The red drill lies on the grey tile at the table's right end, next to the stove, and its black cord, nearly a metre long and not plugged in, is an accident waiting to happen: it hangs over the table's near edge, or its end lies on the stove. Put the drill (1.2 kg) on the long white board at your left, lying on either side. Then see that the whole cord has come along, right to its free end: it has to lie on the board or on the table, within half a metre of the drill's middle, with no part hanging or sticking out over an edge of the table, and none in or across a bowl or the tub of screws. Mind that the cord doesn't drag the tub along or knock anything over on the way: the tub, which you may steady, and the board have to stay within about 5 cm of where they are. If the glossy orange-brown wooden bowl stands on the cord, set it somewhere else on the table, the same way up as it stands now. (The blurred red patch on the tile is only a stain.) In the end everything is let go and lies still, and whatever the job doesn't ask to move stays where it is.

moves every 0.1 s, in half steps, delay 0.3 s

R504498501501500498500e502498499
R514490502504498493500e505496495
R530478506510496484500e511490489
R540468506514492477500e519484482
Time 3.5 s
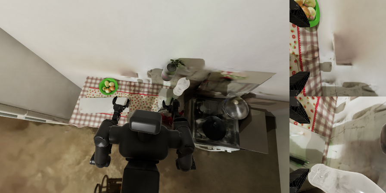C572 R562798342493558581600500508106e569749207 L448801351520529594597503478105e426747214

R540458504516486469500e526478480
R537450501520482462500e529474475
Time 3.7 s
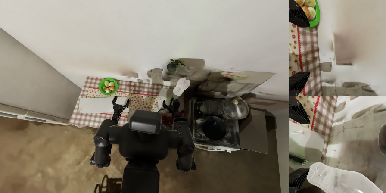C572 R564796342494556583599496509106e570748206 L448801351520529594597503478105e426747214

R523440500521474458500e534468474
R502442492520466454500e538464473
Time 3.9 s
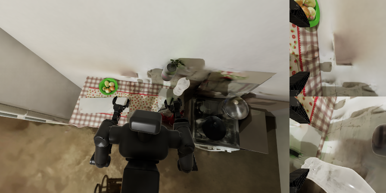C572 R568792343496551586598486513106e572747204 L448801351520529594597503478105e426747214

R481442487520458449500e540460473
R453456473516450446500e542456476
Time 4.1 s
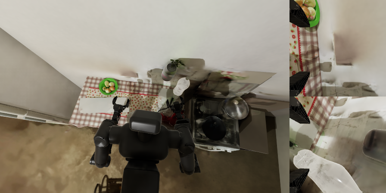C572 R571786344496544590594470518106e575744202 L448801351520529594597503478105e426747214

R433472457513444443500e543454476
R413496438509436442500e543452478
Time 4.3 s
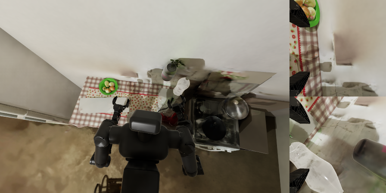C572 R570779343491538592584452527106e579740199 L448801351520529594597503478105e426747214

R404520419503430443500e544450483
R410548396497428441500e545450487
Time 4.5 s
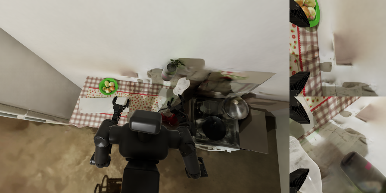C572 R564774340481535592565435538106e583736197 L448801351520529594597503478105e426747214

R421568376492428442500e542450490
R438582359488428445500e539452494
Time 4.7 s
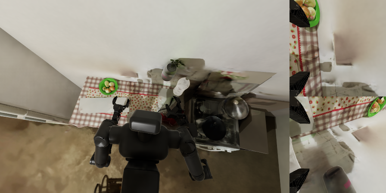C572 R554774333467538586539422549106e588731195 L448801351520529594597503478105e426747214

R461590351485430448500e538456498
R488592348482434450500e535458501
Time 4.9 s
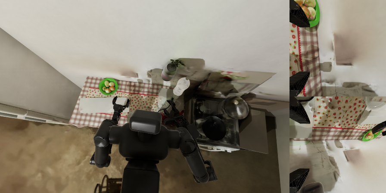C572 R545780322455548575507418556106e592726194 L448801351520529594597503478105e426747214

R510586352482440452500e532462502
R527574366484446459500e528466505
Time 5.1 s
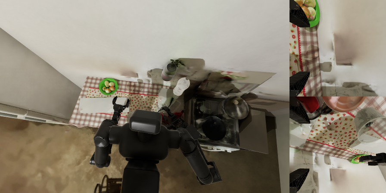C572 R539789307448561560475422557106e596721193 L448801351520529594597503478105e426747214

R537560384484454465500e523472506
R543548406487464470500e519478505
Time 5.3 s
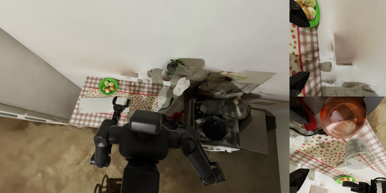C572 R539799291448574543448433553106e599717194 L448801351520529594597503478105e426747214

R534532433489474479500e514484504
R521516460493484488500e507492504
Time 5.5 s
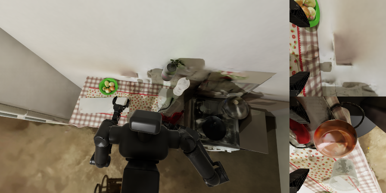C572 R542806278453583529430445545106e602714194 L448801351520529594597503478105e426747214

R510506486499494496500e504496501
R503502497
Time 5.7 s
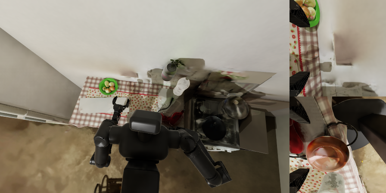C572 R546810269459589520420454538106e604712194 L448801351520529594597503478105e426747214

hold
hold
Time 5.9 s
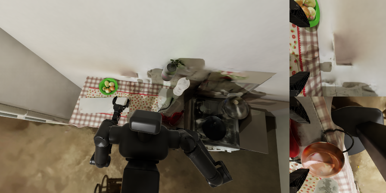C572 R547812266461590516417457535106e604711195 L448801351520529594597503478105e426747214

hold
R493520513500488500478
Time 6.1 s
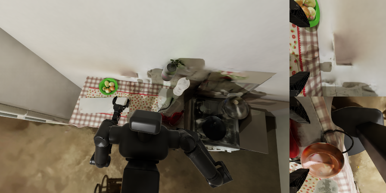C572 R548812266461591516417458535106e604711194 L448801351520529594597503478105e426747214

R484540523500478500478
R482550530500476500464
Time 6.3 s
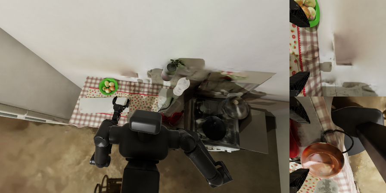C572 R548812266461591516417458535106e605711195 L448801351520529594597503478105e426747214

R478552529500476500474
R480548522500484500481
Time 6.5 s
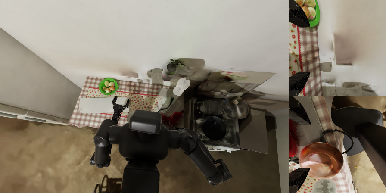C572 R546816268460591513414458529093e607716200 L448801351520529594597503478105e426747214

R481540516502492501491
R481534508
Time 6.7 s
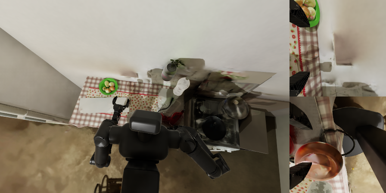C572 R544820269459591510412458523077e608720205 L448801351520529594597503478105e426747214

R482532506
R482532504
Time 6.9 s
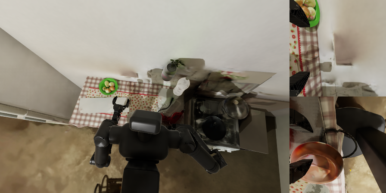C572 R543824271459591509411458519067e608725209 L448801351520529594597503478105e426747214

R484530504
R489518501498500499460
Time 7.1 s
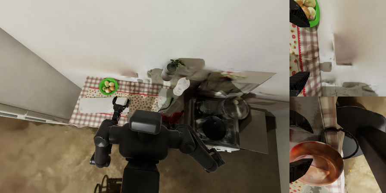C572 R541828272459591509411458518064e607728210 L448801351520529594597503478105e426747214

R496506501500500500460
R498500499500500500460
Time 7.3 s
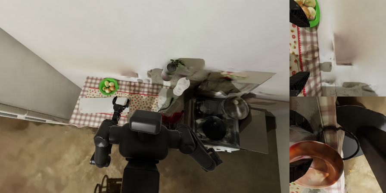C572 R540831272459591509411458518064e605731211 L448801351520529594597503478105e426747214

R507508498499500498460
R509508498499500498460
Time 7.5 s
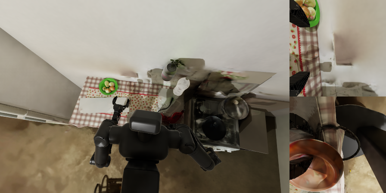C572 R538832273458590508411457518050e604732211 L448801351520529594597503478105e426747214

R509508498499502498460
R509490498
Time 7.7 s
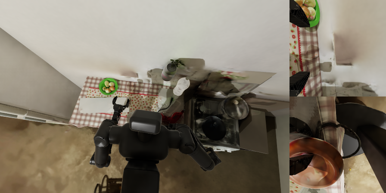C572 R538831273457590509412456517044e604732212 L448801351520529594597503478105e426747214

R510472501
R513452506501500498460
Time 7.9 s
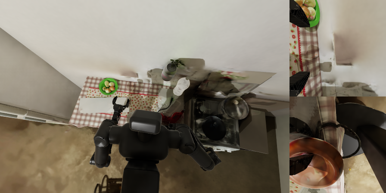C572 R538831273457590508412456517044e604732212 L448801351520529594597503478105e426747214

R508436508502500501461
R509438506502498501461
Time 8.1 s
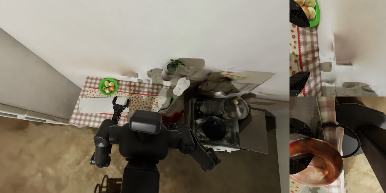C572 R539830272458590508411457519041e605731211 L448801351520529594597503478105e426747214

R507444506
R503468505
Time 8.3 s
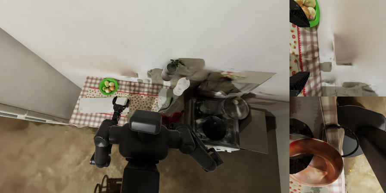C572 R540825273459591508411458519040e607729211 L448801351520529594597503478105e426747214

R499488502
hold
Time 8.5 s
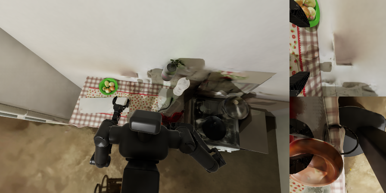C572 R541819274459591508411458518040e609726210 L448801351520529594597503478105e426747214

R496498499
R496498501
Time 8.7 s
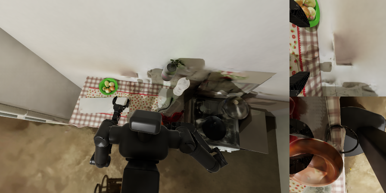C572 R542817274459591509411458518040e610724210 L448801351520529594597503478105e426747214

R496496501
R496498501
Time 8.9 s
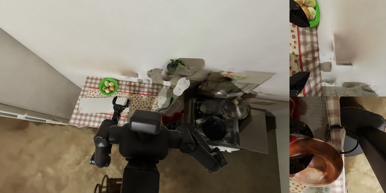C572 R542817274459591509411458518040e610724210 L448801351520529594597503478105e426747214

hold
hold
hold
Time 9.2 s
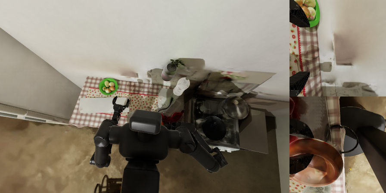C572 R542816274459591509411458518040e610724210 L448801351520529594597503478105e426747214

hold
R506492531500508500490
R513486561500516500490
R522484597502522499490
R524484612501524498490
